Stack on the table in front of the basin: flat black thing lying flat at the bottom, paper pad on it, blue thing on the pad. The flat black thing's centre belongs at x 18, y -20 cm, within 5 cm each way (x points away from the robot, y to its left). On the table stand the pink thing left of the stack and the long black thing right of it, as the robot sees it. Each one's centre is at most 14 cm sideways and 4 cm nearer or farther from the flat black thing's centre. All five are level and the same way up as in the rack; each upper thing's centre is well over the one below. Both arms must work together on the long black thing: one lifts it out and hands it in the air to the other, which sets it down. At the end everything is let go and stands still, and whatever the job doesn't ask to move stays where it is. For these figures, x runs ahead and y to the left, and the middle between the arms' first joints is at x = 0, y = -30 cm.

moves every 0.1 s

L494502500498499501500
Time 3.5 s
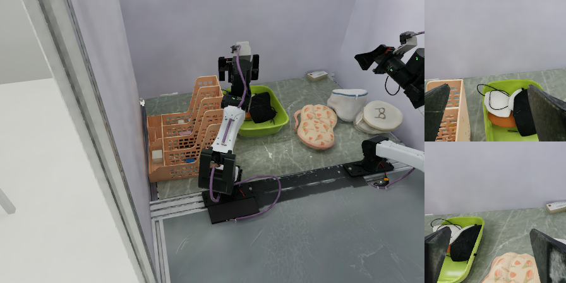C542 R639626509466480592590521538090 L518631503495482598600495505089

L487504501497498501500
L472510501491496502500
L461513500487496502500
L451516497482496501500
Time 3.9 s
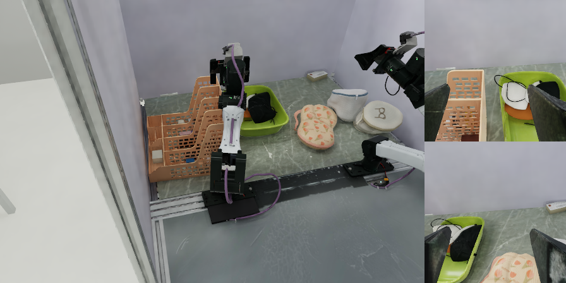C542 R639626509466480592590521538090 L506635503484492598599498516089

L448515493479498499500
L448521489476500497500
L449528487474502495500
L450534483473504493500
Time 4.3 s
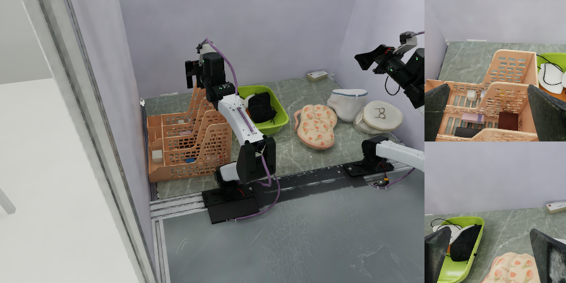C542 R639626509466480592590521538090 L482642500471516595596499529089

L451535479474506493500
L455538475476509492500
L459540472478511491500
L470547470480514490500
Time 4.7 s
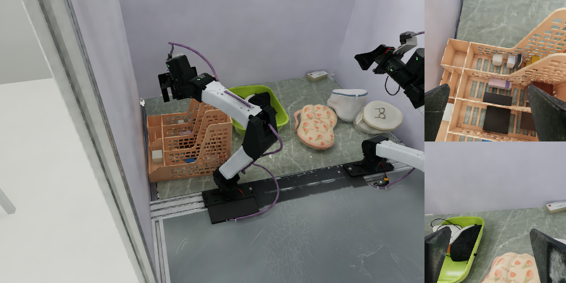C542 R639626509466480592590521538090 L460657491472544585594495534089

L477553469481516489500
L494555470483517489500
L504552472485518490500
L514540478489517492500
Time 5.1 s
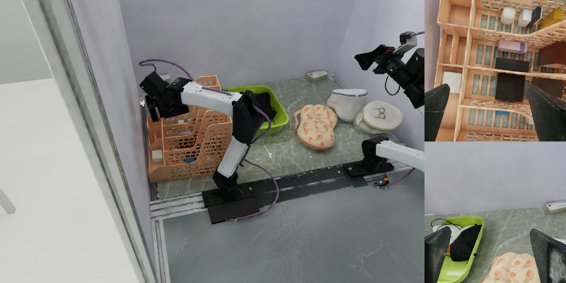C542 R639626509466480592590521538090 L454676481486564576595488528089

L518535481492516493500
L518527486495512494500
L517520490497510495500
L513509495499507496500
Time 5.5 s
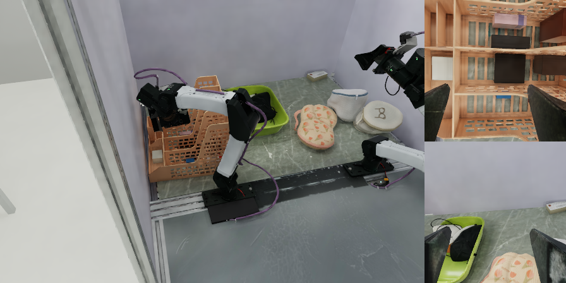C542 R639626509466480592590521538090 L457685477496571571597486520089

L510503499501505497500
L508501500502504497500
L507499501502503497500
L507500501502503497500
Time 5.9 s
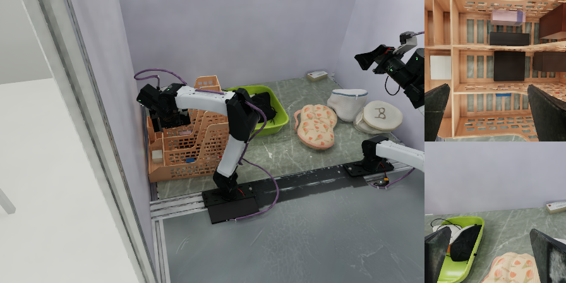C542 R639626509466480592590521538090 L457685476497571570597486519089

L507499501502503497500
L506499501503503497500
L504499501502502498500
L502499501
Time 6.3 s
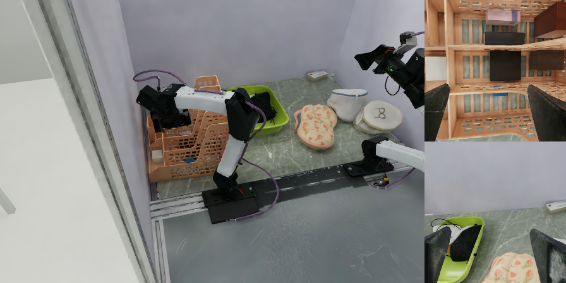C542 R639626509466480592590521538090 L459685476500570571597483516089

L502499501
hold
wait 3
L504502504501501499500
L509504508501501496500
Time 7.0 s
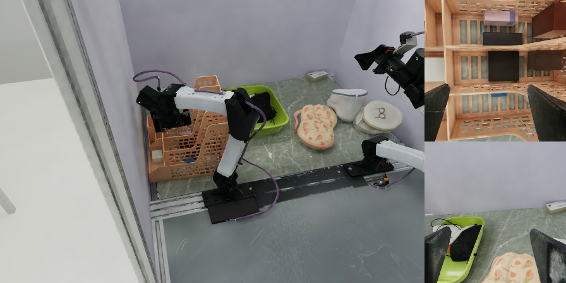C542 R639626509466480592590521538090 L459685476501570572597482516089

L517514515502501489460
L522522521503500483460
L526530527504499477460
L525534529504498474460
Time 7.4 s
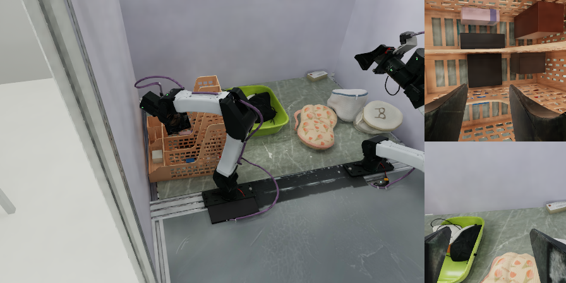C542 R639626509466480592590521538090 L467693481514568572593466514040

L522528528505498476460
L518522526505498479468
L512512521505498485489
L508506518505498490500
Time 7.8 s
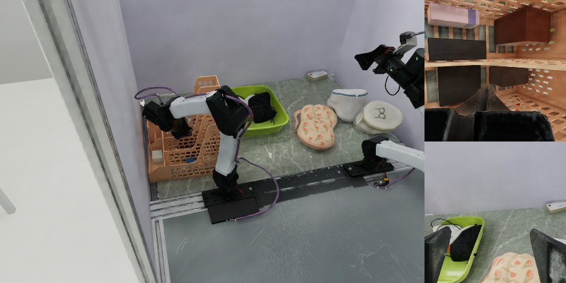C542 R639626509466480592590521538090 L472701486527562574583447514000

L505501513504499494500
L503499509503499497500
L501499507
L501500505
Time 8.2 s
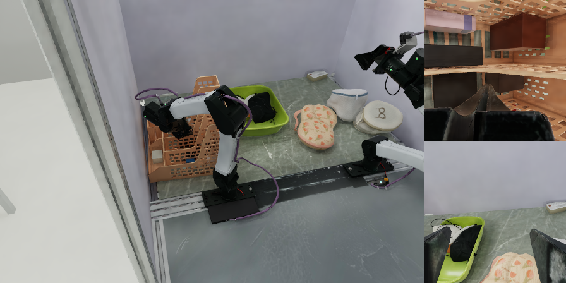C542 R639626509466480592590521538090 L473701488528559575582444514000

L502500504
L502500504
L502500503
L501500502
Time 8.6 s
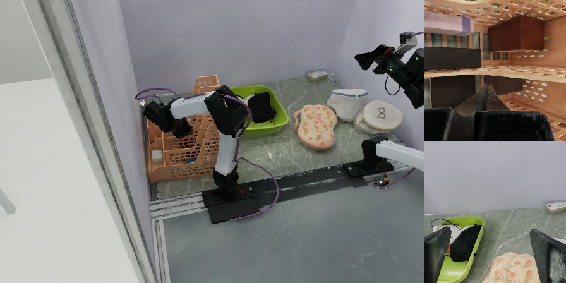C542 R639626509466480592590521538090 L473701489528559576581443513000

hold
hold
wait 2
L501502500
L502505500499500501500
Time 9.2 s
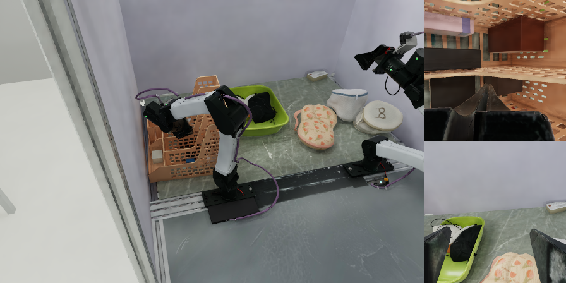C542 R639626509466480592590521538090 L473702489528559576581443514000

L507511502
L511516503
L515523505499499501500
L515526506499498503500
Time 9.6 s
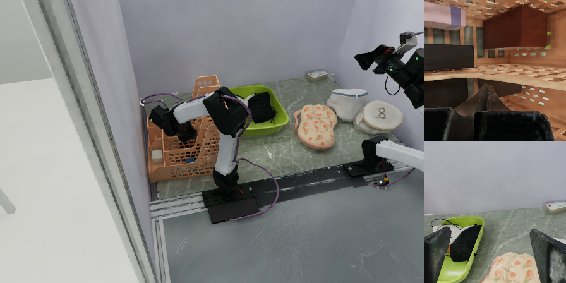C542 R639626509466480592590521538090 L480709490533559574579440513000

L510528507500497505500
L503530508501496507500
L496528508502496508500
L492526508502496508500
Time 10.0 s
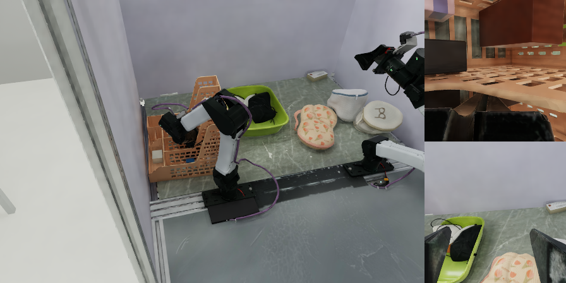C542 R639626509466480592590521538090 L485718491532558575579440513000

L489523504501496506500
L487521501500496505500
L487516500499496504500
L487512500499497504500
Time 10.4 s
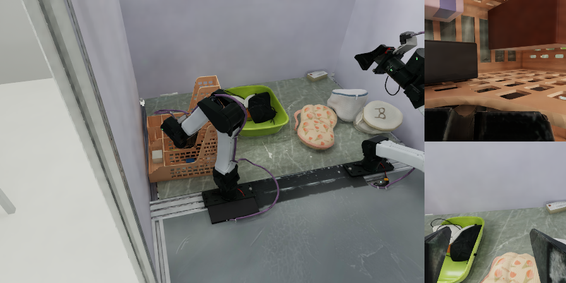C542 R639626509466480592590521538090 L485723491531557576579440512000

L488507500499497504500
L489505499499497504500
L490503499499497504500
L490503498498497504500
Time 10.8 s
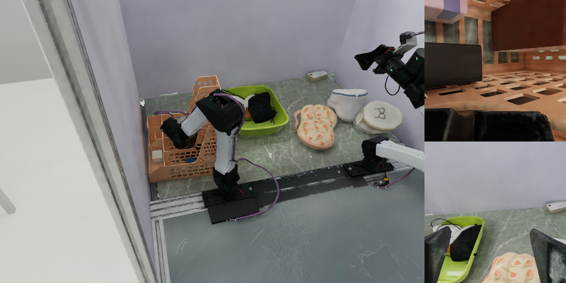C542 R639626509466480592590521538090 L485724492531557576579441512000

L490503498498497504500
L491503498498497504500
L491502498498497503500
L493502498499498503500
